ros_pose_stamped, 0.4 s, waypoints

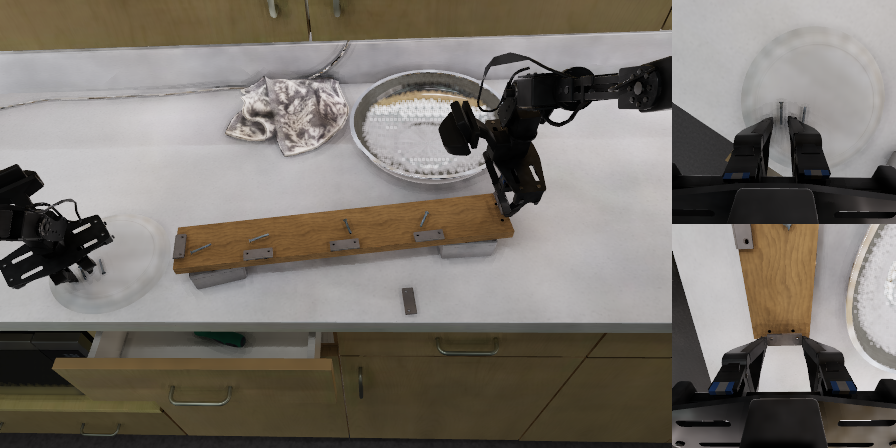R 489 -314 85, 0 1 -100, 100 -3 0, 45. L 500 383 28, 31 16 -94, 45 -89 0, 18. Camera -6 -18 715, 61 -3 -79, -13 -99 -6
right_pose: {position: {x: 0.4886, y: -0.3138, z: 0.0851}, orientation: {x: -0.718, y: -0.696, z: -0.005, w: 0.003}}
right_gripper: {position: 0.0454}
left_pose: {position: {x: 0.4995, y: 0.3834, z: 0.0284}, orientation: {x: -0.957, y: -0.229, z: -0.173, w: 0.040}}
left_gripper: {position: 0.0184}

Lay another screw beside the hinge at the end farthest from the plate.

right_pose: {position: {x: 0.4838, y: -0.3133, z: 0.0747}, orientation: {x: -0.718, y: -0.696, z: -0.001, w: 0.006}}
right_gripper: {position: 0.0346}
left_pose: {position: {x: 0.5000, y: 0.3834, z: 0.0222}, orientation: {x: -0.957, y: -0.228, z: -0.172, w: 0.041}}
left_gripper: {position: 0.0180}
